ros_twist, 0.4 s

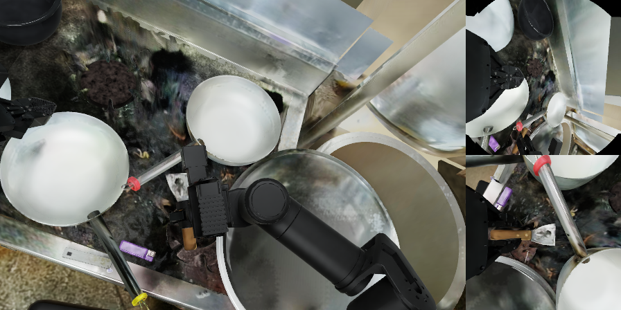R 361 -60 36, 12 6 -99, 39 -92 0, 28. L 453 263 192, 65 -40 -65, -53 -85 0, 0. Camera 150 48 896, 41 -19 -89, 19 -94 29

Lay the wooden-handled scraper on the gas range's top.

right_twist: {linear: {x: 0.000, y: 0.003, z: -0.026}, angular: {x: 0.00, y: 0.00, z: 0.00}}
right_gripper: {position: 0.000}
left_twist: {linear: {x: 0.000, y: 0.000, z: 0.000}, angular: {x: 0.00, y: 0.00, z: 0.00}}
left_gripper: {position: 0.000}
